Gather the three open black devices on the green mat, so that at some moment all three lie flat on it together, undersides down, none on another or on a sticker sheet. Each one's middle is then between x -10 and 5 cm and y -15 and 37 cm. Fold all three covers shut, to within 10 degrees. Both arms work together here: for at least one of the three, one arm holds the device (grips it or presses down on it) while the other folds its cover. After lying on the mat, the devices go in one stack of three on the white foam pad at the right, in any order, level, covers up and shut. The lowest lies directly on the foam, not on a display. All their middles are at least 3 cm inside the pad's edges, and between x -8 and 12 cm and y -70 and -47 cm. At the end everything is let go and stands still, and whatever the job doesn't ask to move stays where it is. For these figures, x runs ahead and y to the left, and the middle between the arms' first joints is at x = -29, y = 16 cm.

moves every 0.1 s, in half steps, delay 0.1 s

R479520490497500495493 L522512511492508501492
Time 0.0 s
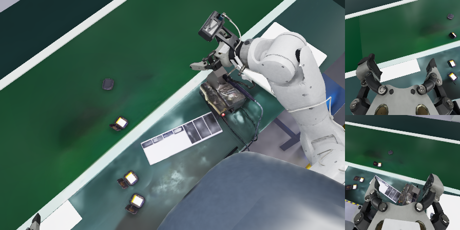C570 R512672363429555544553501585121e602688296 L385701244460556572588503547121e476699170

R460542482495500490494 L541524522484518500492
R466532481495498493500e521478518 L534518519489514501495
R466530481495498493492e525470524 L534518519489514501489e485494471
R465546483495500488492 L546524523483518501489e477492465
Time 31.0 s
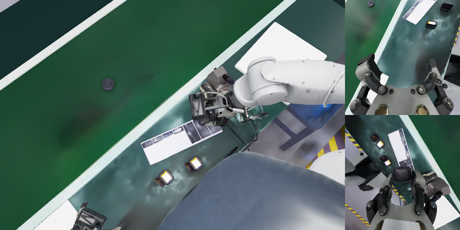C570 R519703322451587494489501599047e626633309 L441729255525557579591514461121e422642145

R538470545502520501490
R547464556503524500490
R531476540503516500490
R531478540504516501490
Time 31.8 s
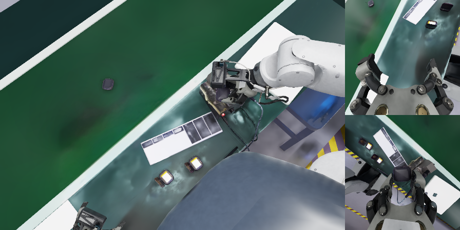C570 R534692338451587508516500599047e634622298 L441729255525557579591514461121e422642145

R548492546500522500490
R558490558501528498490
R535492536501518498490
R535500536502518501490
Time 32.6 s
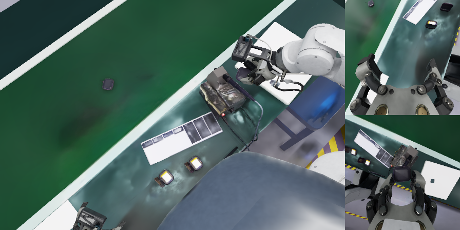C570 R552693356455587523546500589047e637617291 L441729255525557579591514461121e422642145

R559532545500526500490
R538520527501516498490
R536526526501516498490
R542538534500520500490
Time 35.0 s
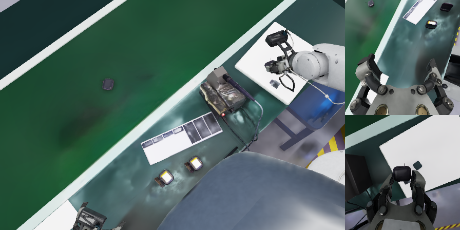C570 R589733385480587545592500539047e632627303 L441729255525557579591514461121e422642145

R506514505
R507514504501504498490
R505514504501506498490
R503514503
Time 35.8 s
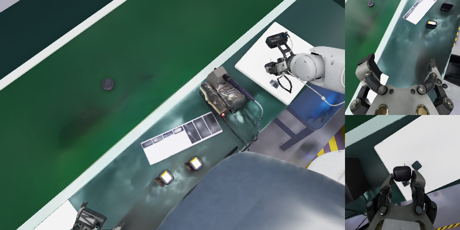C570 R590737386482587546593500536047e630631305 L441729255525557579591514461121e422642145

hold
R493516520
R486528541
R477534549
R477530546
R480522536
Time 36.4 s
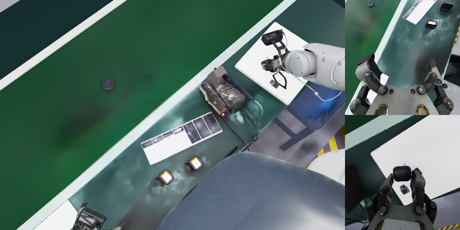C570 R588743394483587546593500536047e626636310 L441729255525557579591514461121e422642145

R484518528
R485516524
R487516521
R489512516
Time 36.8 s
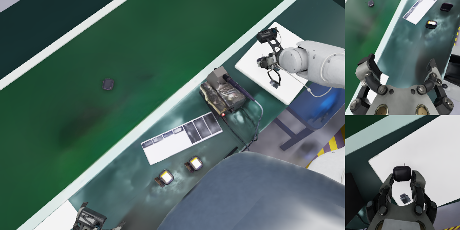C570 R586747398483587546593500536047e622641313 L441729255525557579591514461121e422642145

R492508512
R493508508
R496510505
R497512503
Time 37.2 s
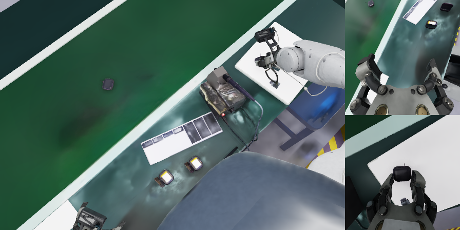C570 R585749400482587547593500536047e620643314 L441729255525557579591514461121e422642145

R499514502
R499512502
R499508502
R500506500
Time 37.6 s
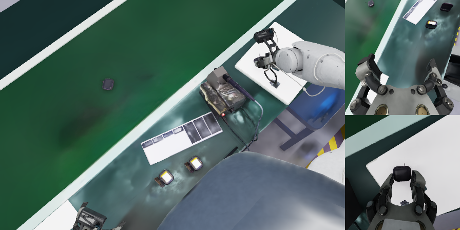C570 R585750401482587547593500536047e619644315 L441729255525557579591514461121e422642145

R498506499
R498506499
R498504499
R498504499
R498506499
R498506499
R498504499
R498504499
R498504499
R498504499
R498504499
R498504499500500500517 L503502503
R498504499500500500517 L506504508500504500500
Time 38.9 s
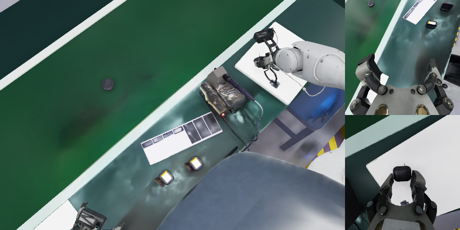C570 R585750401482587547593500536050e620643315 L441729255525557579591515461121e422642145

R498476496498498499513 L508504512
R498444493 L508504512500506500500
R496442502 L506502508
R485444493503492503500 L503500508
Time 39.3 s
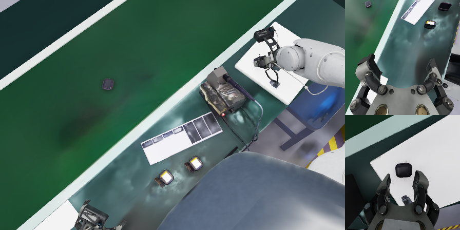C570 R584744399482587546593500536062e622640313 L443730256527557577590514458121e422643147

R474444472502484501500 L505500510500502500500
R469436468502482501500 L505502510500504500500
R483458483502490501500 L503500508
R480458483503488503500 L503500508
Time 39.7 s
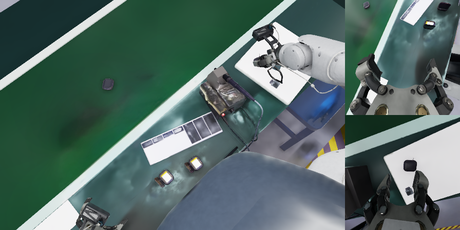C570 R579735393478587543589500546062e627634309 L443731257529557577589514456121e421644148

R474450469502482501500 L505502510500504500500
R466440466502480501500 L505502510
R480458480502488501500 L502500507
R480458480502488501500 L505500507500502500500
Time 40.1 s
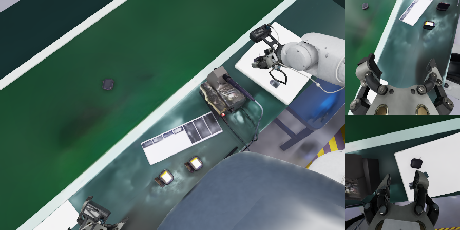C570 R574726387472587540583500556062e630630305 L444731258530557576588514455121e421644149

R474450469503482500500 L505502507500504500500
R465440464503480503500 L505502510
R479460479502488501500 L503500508
R482460482503488500500 L505500507502504501500
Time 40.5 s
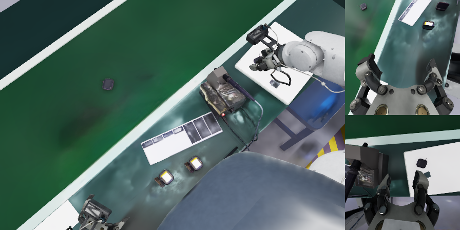C570 R569719381468587537576500565062e633627301 L445732259531558576587514453121e421645150

R474450469502482501500 L505502510
R465440464502480501500 L505502510501504498500
R482460482503488500500 L505500507
R479460479502486501500 L503502508
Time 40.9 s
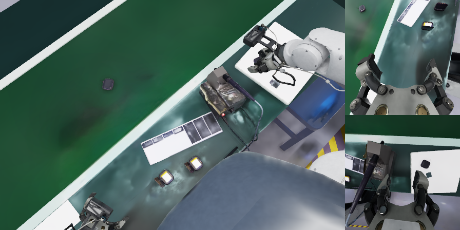C570 R564710374464587533568500574062e635623298 L445732260533557575586514451121e420646152

R473452467502482501500 L507502511500504500500
R465440464503480503500e506474481 L507502511
R479462479503488500500e502480491 L503500508
R480470475501486498500 L506502508502504501500
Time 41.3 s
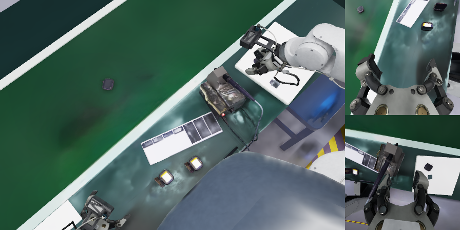C570 R559702368459587529559501581062e636621295 L446733261534557574585514450121e420647153

R470466458500480500500 L507502511
R461456456502476501500 L508502512500504500500
R477470475502486501500 L505502507
R474476472502486501500 L503502508500504500500
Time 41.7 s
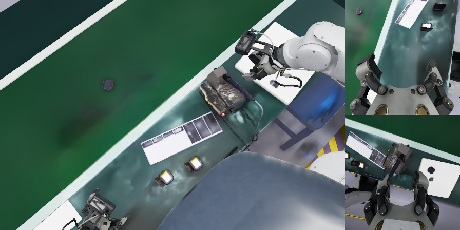C570 R553696360456587523547501588062e636619294 L448733263536557574584514448121e420648155

R462478455503478500500 L507502511
R452476448502474501500 L508502512500504500500
R455486448502476501500 L508502512500506500500
R450496447502474501500 L505502512
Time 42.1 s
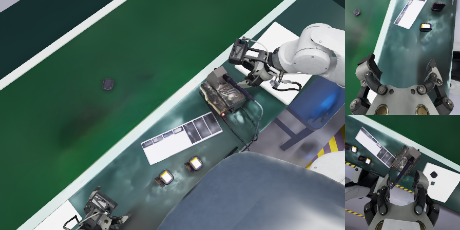C570 R545693350453587516533500594062e636619294 L449734264538558572582514445121e419649157

R449502443502474501500 L507502514503504500500
R452512446502476501500 L508502512501506498500
R452522446500474500500 L508504509
R453526444499474502500 L507502511502504501500
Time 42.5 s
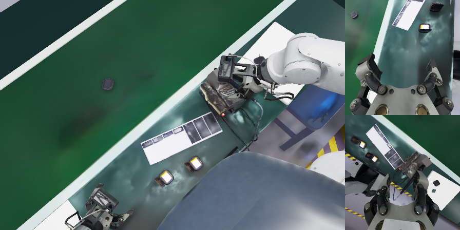C570 R536695339451587508515499599062e635622297 L450735266541557571581514443121e419650159

R469516463499484502500 L506502508
R472522465497486500500 L506502508500504500500
R465534457500482500500 L505502510
R457542445500478500500 L507502511500504500500
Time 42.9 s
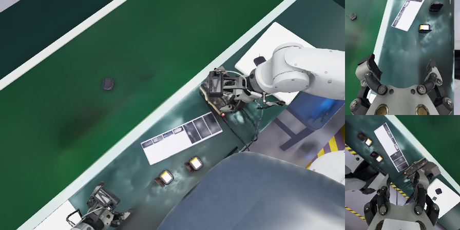C570 R530699333450587503505499600062e632625301 L451735268542557570580514441121e419651161

R473524464497486500500 L506502508
R472524465497486500500 L506502508500504500500
R466534460500482500500 L506502508
R459542446499478502500 L507502511500504500500
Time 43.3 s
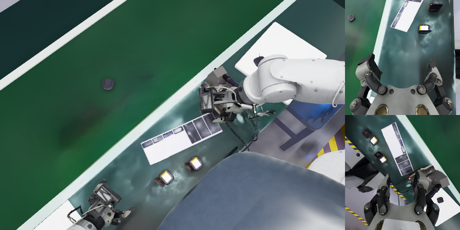C570 R524706325451587497493499600062e629630306 L451736269544557569578514439121e419651163

R473526464499486502500 L505502507
R473524464497486500500 L505502507502504501500
R464532459500482500500 L506502508
R458540448499478502500 L508502509501504498500
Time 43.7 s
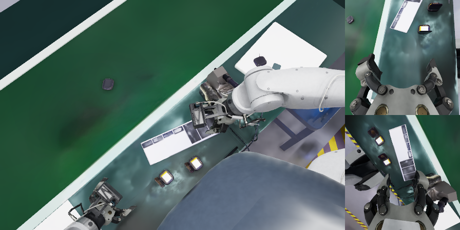C570 R518712317451587491481499598062e624636311 L452736270545557569577515438121e418652164

R472526465497486500500 L506502505
R473526467497486500500 L505502507500502500500
R466534460500482500500 L508504509500504500500
R459540446500480500500 L508504509
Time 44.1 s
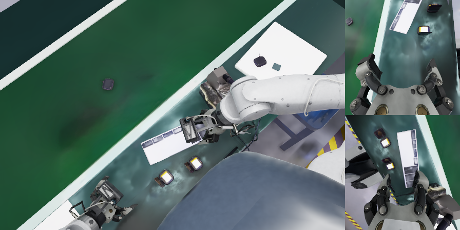C570 R512718310453587485470499595062e619643315 L453737271546557568576514436121e418653166

R473524464499486502500 L506502505e503510503
R475526465497486500500e472544505 L506502505500504500500
R467534461500482500500e461556506 L508504507
R456538447497480500500 L507502511500504500500
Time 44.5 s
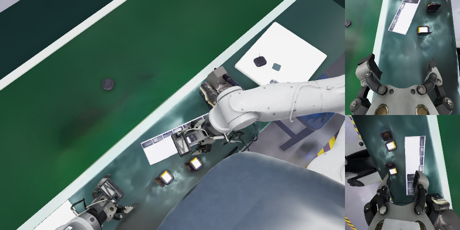C570 R505726301455587479457499590062e611653318 L454738273548557567574514434121e419654167

R472524465497488500500 L506500508
R472524465499488502500 L506500508
R467534461502482501500 L506502508500504500500
R464536453497480500500 L506502508
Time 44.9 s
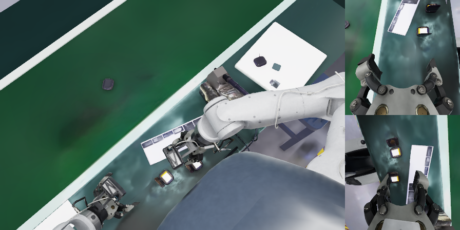C570 R499732294458587475447499585062e603661319 L455738274550557565573514433121e419655169

R472524465497488500500 L503502508
R477518475500490500500 L505502507500504500500
R480518477500490500500 L505502507
R483516480500492500500 L505500507
